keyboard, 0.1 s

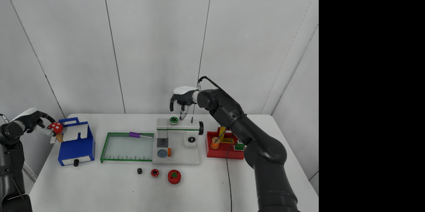R 70 609 617, -43 86 -27, -53 0 85, 53, tips -62 115 175, -56 191 167, -41 122 106, -59 127 97, -85 124 93. L -447 619 546, 45 87 18, -38 0 93, 60, tips -4 113 189, -5 193 181, 5 124 115, 24 130 113, 45 130 116. Camera 828, -1 67 74, 100 1 0

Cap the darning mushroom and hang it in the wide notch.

R> z5 L> f3 x46
